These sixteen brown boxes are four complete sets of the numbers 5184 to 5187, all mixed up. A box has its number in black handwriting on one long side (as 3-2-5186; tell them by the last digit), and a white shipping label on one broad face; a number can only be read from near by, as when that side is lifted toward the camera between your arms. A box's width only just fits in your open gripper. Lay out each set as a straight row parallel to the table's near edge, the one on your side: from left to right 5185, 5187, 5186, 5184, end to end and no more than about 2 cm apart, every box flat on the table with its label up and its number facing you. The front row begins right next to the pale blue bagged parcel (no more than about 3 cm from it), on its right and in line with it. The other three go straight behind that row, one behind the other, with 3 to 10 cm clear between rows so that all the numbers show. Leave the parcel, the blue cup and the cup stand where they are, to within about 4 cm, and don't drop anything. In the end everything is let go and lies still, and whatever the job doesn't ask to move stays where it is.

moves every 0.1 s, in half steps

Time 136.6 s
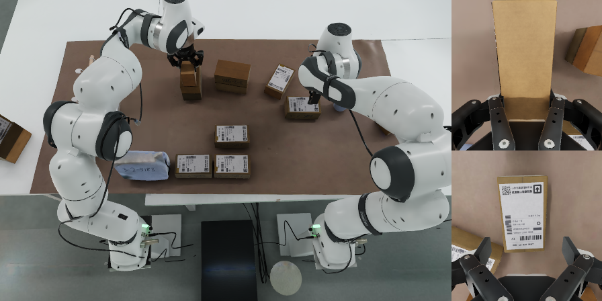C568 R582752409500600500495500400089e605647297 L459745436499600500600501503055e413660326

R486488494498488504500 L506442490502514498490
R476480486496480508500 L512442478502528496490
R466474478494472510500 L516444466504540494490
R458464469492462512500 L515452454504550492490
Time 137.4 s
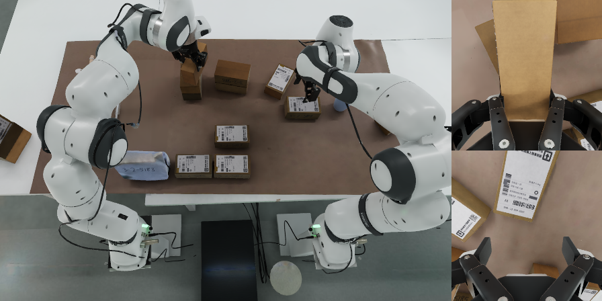C568 R570745405487599494530498405089e604647297 L465734430502600502593499464055e412656319

R449442449496450520500 L517474434508558486490
R447444449496450520500 L517474434510558486490
R447444447498450522500 L515474436510558486490
R449446449498450522500 L515474436512558488490
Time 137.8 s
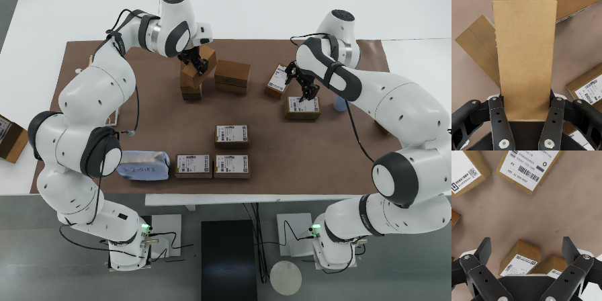C568 R561738401477597489554503416089e605646295 L468731423506600503579497438055e411653313

R449446449500450524500 L515474436512556488490
R449446449500452524500 L517476436512556488490
R449446449502452524500 L517476436514556488490
R451446447502452526500 L517476438514556488490
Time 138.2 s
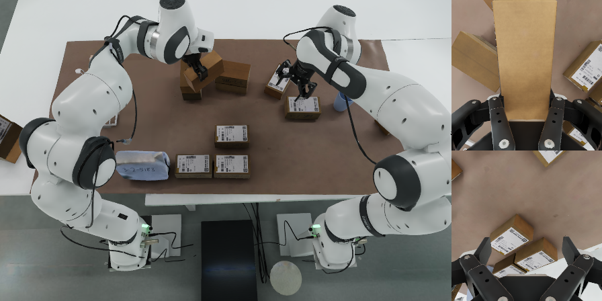C568 R553731396468593484572513432089e605646293 L472728416509599505558498419055e409651306

R451446447504452526500 L515476436516556488490
R451446447504454526500 L515474436516556490490
R451446447506454526500 L517474436516556490490
R449446447506454528500 L519474436516556490490
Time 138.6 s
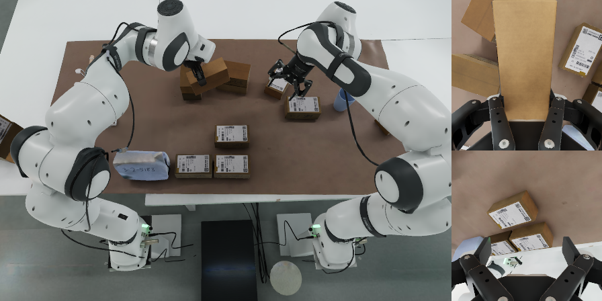C568 R544724392459589479584527452089e605646292 L475725410513599507533502406055e408649300

R451446447508454528500 L519474436518558490490
R451448449510456530500 L519476438518556490490
R451448449510456530500 L519476438518556490490
R453448447510458530500 L517476438518556490490
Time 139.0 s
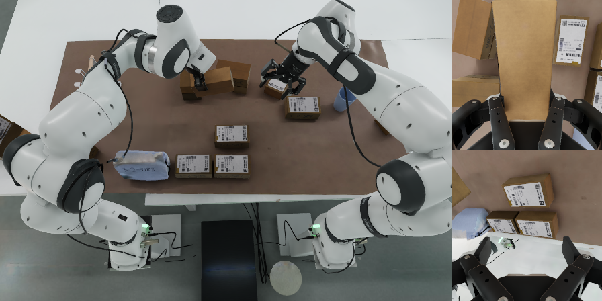C568 R535717387450583475586544475089e606646292 L479722403516598508505508400055e406648294

R453448445512458530500 L517476438520556490490
R453448445514458530500 L517476438520556490490
R453448445514458532500 L515476438520554490490
R453448445514460532500 L513474438522554490490
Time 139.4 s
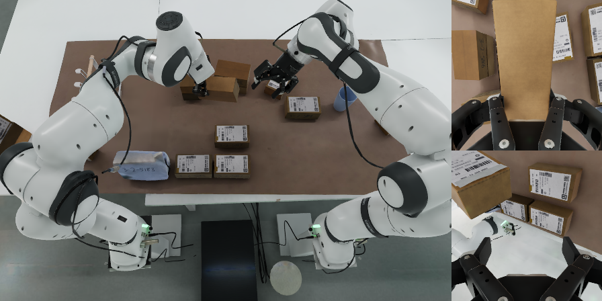C568 R526710383442576471580560498089e606646291 L483720397520598510477515404055e404647288

R453448447516460532500 L513474440522554490490
R453450447516462532500 L513474440522554490490
R453452445516464532500 L513474440522554490490
R455460445514468528500 L513476442522554492490
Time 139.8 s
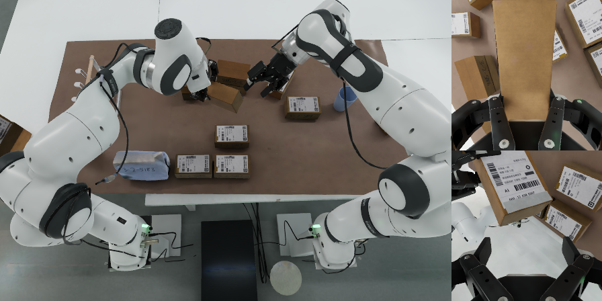C568 R518704379435569467567572519089e606646290 L486716390523596513451523416055e402647282

R457468445512472524500 L513476442522554492490
R459482446508480518500 L511476444522550492490
R463492448504486512500 L509478448520546490490
R471500454502492506500 L505482454518538490490
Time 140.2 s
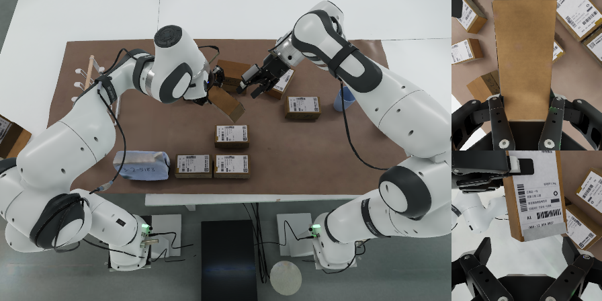C568 R511700374432564464557577530089e606646290 L489714384526595515432529433055e399647278

R478508460 L503484458516534490490
R482514464 L502486462514528490490
R484516466 L502486464512526490490
R486518468 L502486468512524490490
